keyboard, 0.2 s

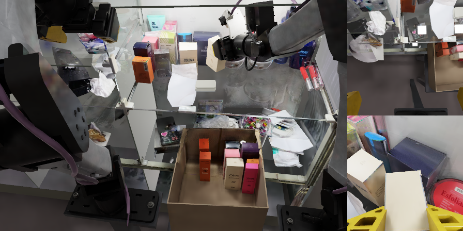R 111 432 714, -45 44 78, 87 1 49, 31. L -197 247 479, 7 88 46, 99 0 -15, 94. Camera 552, -6 71 70, 100 8 0

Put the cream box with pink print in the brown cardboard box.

R> r1 x6
